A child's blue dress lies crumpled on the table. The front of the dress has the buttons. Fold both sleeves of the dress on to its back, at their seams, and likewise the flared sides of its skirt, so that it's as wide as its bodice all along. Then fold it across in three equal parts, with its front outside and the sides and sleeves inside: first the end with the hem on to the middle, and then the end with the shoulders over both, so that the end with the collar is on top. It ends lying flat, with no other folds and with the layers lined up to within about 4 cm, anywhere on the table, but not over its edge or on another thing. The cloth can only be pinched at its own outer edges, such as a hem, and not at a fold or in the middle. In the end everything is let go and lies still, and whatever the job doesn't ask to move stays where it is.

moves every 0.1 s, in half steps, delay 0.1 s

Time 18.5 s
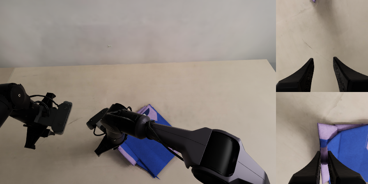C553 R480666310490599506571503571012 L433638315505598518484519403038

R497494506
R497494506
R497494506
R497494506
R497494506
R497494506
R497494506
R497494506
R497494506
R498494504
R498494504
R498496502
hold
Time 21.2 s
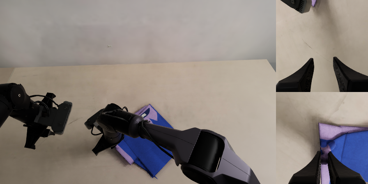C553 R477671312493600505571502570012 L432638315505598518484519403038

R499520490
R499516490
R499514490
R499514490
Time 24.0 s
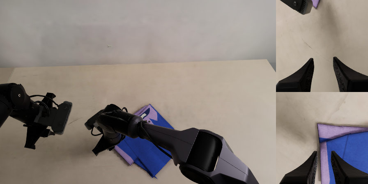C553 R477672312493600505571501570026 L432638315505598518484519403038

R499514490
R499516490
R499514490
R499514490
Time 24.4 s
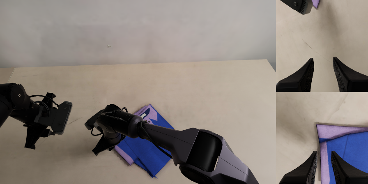C553 R477672312493600505571501570027 L432638315505598518484519403038

R499516490
R499516490
R499514490
R499514490
R499514490
R499516488
R499516488
R499514492
R501514492
R501512492
R501512492
R501512492
R501512492
R501512492
R501512492
R501510494
R501508494
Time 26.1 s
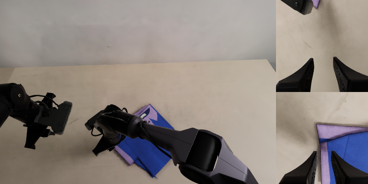C553 R477673312493600504571502570027 L432638315505598518484519403038

R500506496
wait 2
R500504498
R500508498
R500506498
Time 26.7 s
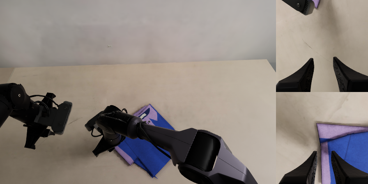C553 R477674312494600504571502570027 L432638315505598518484519403038

R500504498
hold
R502504498
hold
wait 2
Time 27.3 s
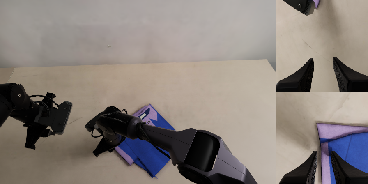C553 R477674312494600504571502571027 L432638315505598518484519403038

hold
R500498500
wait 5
R500498500500500500474
R500498500500500500474
R500498500500500500488
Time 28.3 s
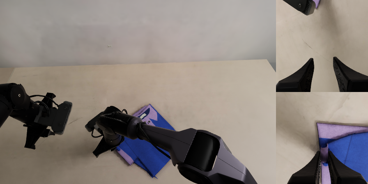C553 R477674311494600504571502571012 L432638315505598518484519403038

R500498500500500500490
R500498500500500500490
R500498500500500500490
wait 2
R500496500500500500514
R500494500500500500514
R500464502502500504510
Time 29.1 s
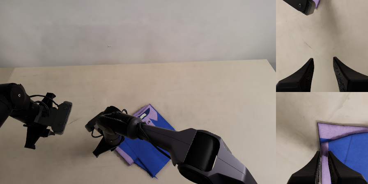C553 R477674311494600504571502571019 L432638315505598518484519403038

R500436504505500509500
R497436506507486509500
R499450506510472505500
R503474506508460499500
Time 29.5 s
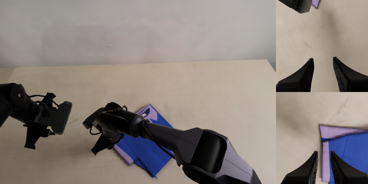C553 R476667312490599506568503574024 L432638315505598518484519403038

R505488507508456497500
R505490507509454495500
R505488509509452495500
R505488511508452497500
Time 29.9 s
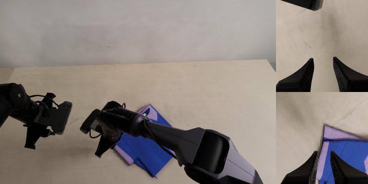C553 R476666312490599506547499588024 L432638315505598518484519403038

R505488515508452497500
R503486514510454497500
R503486514510454497500
R503486514510452497500
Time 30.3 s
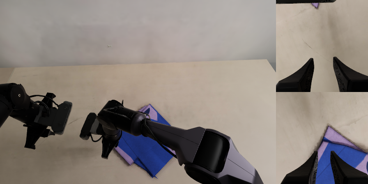C553 R477666313490599507521495598024 L432638315505598518484519403038

R500486516510452499500
R502486516510452499500
R500484516510454499500
R498484516510454499500
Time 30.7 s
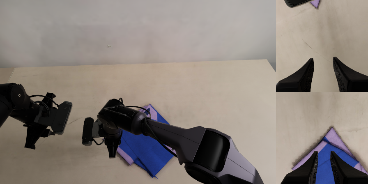C553 R477666314491599508492492599024 L432638315505598518484519403038

R496484516510454499500
R498484516510454499500
R501486514508452499500
R501490512508452499500
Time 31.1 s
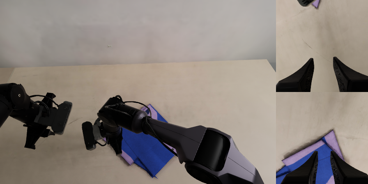C553 R477665316490599509465488593024 L432638315505598518484519403038

R501488512508454499500
R501488512508454499500
R501488514510454499500
R501488514510454499500
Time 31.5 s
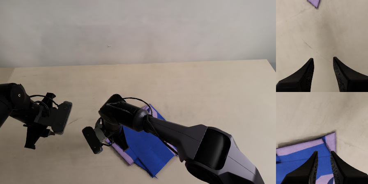C553 R477664317489599509441486579024 L432638315505598518484519403038

R499488514510454499500
R499488514510454499500
R497486514508452499500
R499488514508452499500
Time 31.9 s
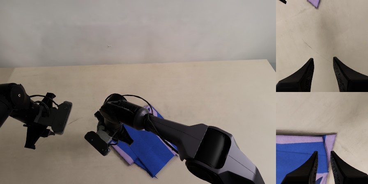C553 R477664318488599510421484560024 L432638315505598518484519403038

R501490512508454497500
R503498508504470496500
R503500506502486498500
R506502505
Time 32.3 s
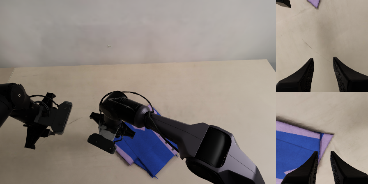C553 R476662320485598511409482538024 L432638315505598518484519403038

R506502505
R506504505
R506504503
R506502503
R506502503
R506504503
R506504503
R506502503
R506504503
R506504503
R506504503
R506504503
R506502503
R506504503
R506504503
R506502503
R506502503
R506502503
R506502503
R506502505
R504504502
R504502502
hold
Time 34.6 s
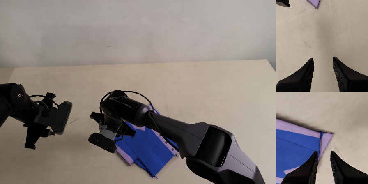C553 R476662320485598511409482538024 L432638315505598518484519403038

hold
R502524500496504498500
R502542498494506495500
R502550498493508493500
R502546500492508495500
R500530500494506497500
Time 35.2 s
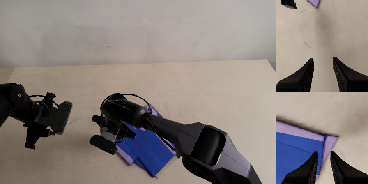C553 R477668319489599508409487540024 L432638315505598518484519403038

R498520502
R496516504500504500500
R496518504
R498520502500504498500
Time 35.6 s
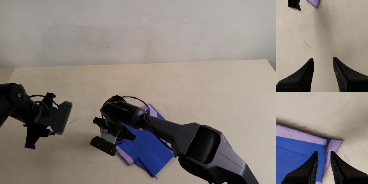C553 R478672319491599506410489541024 L432638315505598518484519403038

R496518504
R496518504500502500500
R496514504
R493508505
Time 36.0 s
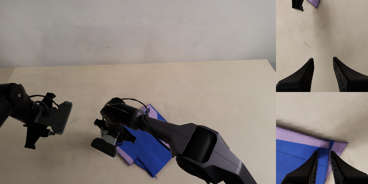C553 R478675319493600504410492542024 L432638315505598518484519403038

R493502505
R493502505
R493502505
R493500505
R493500505
R493502505
R493502505
R493502505
R493502505
R493502505
R493500505
R496500504
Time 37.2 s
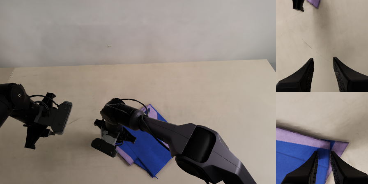C553 R478675319492600505410491542024 L432638315505598518484519403038

hold
hold
hold
hold
R500502500500500500477
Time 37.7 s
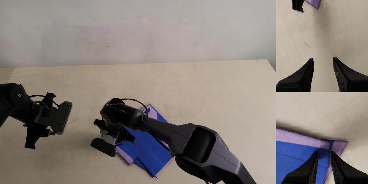C553 R477675319492600505410490542024 L432638315505598518484519403038

R500502500500500500477
R502504498500500498488
R504502498498500498490
R504502498498500498490
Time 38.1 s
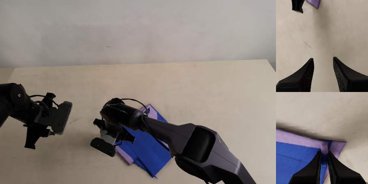C553 R477675320491599506410489543012 L432638315505598518484519403038

R504500496498500498490
R504500498
R504500496
R504500496
R504502496
R504500496
R504500496
R504500496
R504500496
R504500496
R504502498
hold
R508472497502502502490
R515442495503502506490
R521422494503504508490
R531410493505506511490
R541410490505508511490
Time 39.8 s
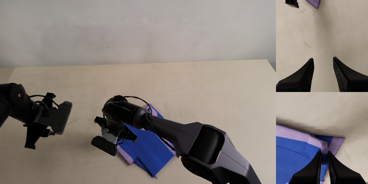C553 R479668319489599507411487544012 L432638315505598518484519403038

R545418488505508511490
R545420488505508511490 L502502500
R548422487505510511490 L504502500500502500500
R548424487505510511490 L506502501
